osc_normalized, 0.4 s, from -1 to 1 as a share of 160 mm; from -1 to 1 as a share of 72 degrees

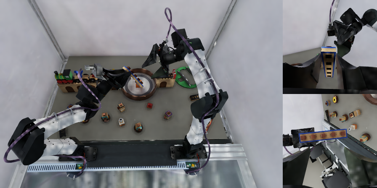R 317 -81 340, 11 82 -56, -5 -56 -83, 84. L 293 31 360, 62 -67 41, -78 -54 32, 32. Camera -184 -23 902, 54 -2 -84, -2 -100 2

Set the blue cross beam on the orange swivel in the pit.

[-0.011, 0.026, -0.030, -0.004, 0.006, 0.003, -1.00, 0.001, 0.000, -0.001, -0.001, 0.000, -0.001, 1.00]
